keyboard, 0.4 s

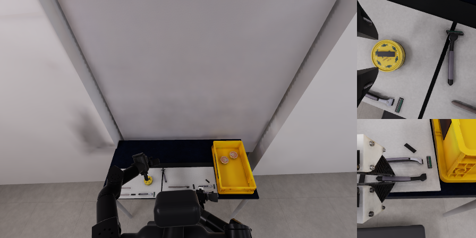R 148 1372 466, 21 89 40, -2 42 -91, 13. L -312 1306 581, 0 100 1, 32 1 -95, 48. Camera 1398, -3 73 69, 100 4 0

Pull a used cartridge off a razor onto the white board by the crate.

R> z15 L> z2
